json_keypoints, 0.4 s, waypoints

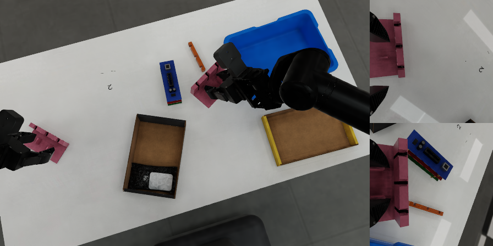R 509 -144 128, 47 31 -83, 50 -86 -4, 45. L 485 387 87, 24 -36 -90, -78 -63 4, 66. Camera 209 37 1024, 23 -7 -97, -29 -96 0
{"right": {"points": [452.2, -180.7, 227.2, 492.2, -115.6, 129.1, 524.8, -171.8, 126.6]}, "left": {"points": [456.6, 429.7, 195.7, 451.7, 359.9, 89.2, 518.4, 413.7, 85.4]}}

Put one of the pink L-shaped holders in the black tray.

{"right": {"points": [422.2, -78.5, 224.5, 449.7, -8.9, 127.4, 485.9, -44.2, 125.5]}, "left": {"points": [460.9, 454.6, 185.7, 467.4, 388.7, 77.0, 527.1, 448.7, 77.1]}}
